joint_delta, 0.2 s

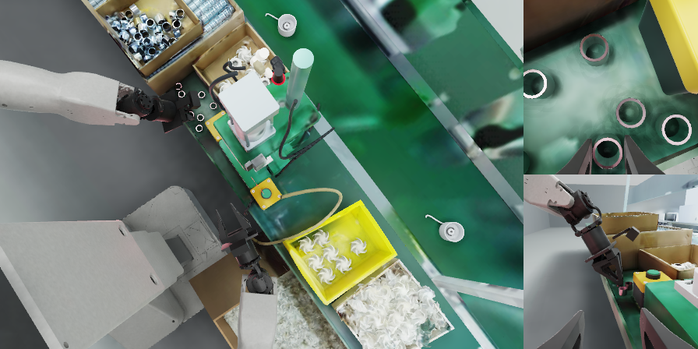R joints -6 -51 59 102 -38 34 32, 322 -15 111, 16 98 15, 99 -16 -1, 39. L joints -15 62 -28 -117 63 36 -23, 391 285 19, 47 -17 -86, -35 -94 0, 23. Camera 397 -85 1117, 6 9 -99, 82 -58 -1

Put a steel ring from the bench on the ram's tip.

R500500500500500500500501 L506505493499507497497477
